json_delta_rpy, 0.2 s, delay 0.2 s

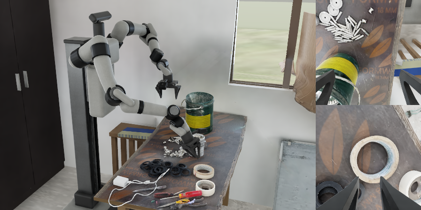R 561 -133 91, 43 9 -90, 74 -61 29, 27. L 313 181 270, 5 0 -100, -100 1 -5, 89. Camera 908 -1658 924, -32 88 -34, 94 34 0

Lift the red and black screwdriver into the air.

{"right": {"position": {"x": -3.8, "y": -27.6, "z": 1.5}, "rotation": {"roll": -0.3, "pitch": 1.2, "yaw": -1.8}, "grip": 0.32}}
